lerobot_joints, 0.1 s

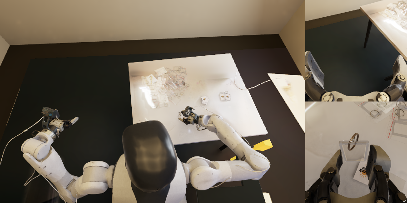R joints 40 0 -64 -111 -23 -33 8, 402 -237 57, 45 75 -48, 86 -52 -2, 43. L joints 102 -57 -152 -121 1 -29 -81, 355 447 291, 88 -37 -29, -38 -92 5, 126. Camera -83 -21 1206, 47 -2 -88, -5 -100 -1
{"right_j1.pos": 40.4, "right_j2.pos": -0.1, "right_j3.pos": -63.7, "right_j4.pos": -111.3, "right_j5.pos": -22.6, "right_j6.pos": -32.8, "right_j7.pos": 8.1, "right_grip.pos": 34, "left_j1.pos": 101.5, "left_j2.pos": -56.9, "left_j3.pos": -151.6, "left_j4.pos": -120.8, "left_j5.pos": 0.9, "left_j6.pos": -29.3, "left_j7.pos": -81.3, "left_grip.pos": 100}

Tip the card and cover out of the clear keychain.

{"right_j1.pos": 41.5, "right_j2.pos": -7.7, "right_j3.pos": -62.4, "right_j4.pos": -109.4, "right_j5.pos": -18.9, "right_j6.pos": -37.4, "right_j7.pos": 14.2, "right_grip.pos": 26, "left_j1.pos": 101.5, "left_j2.pos": -56.9, "left_j3.pos": -151.6, "left_j4.pos": -120.8, "left_j5.pos": 0.9, "left_j6.pos": -29.3, "left_j7.pos": -81.3, "left_grip.pos": 100}
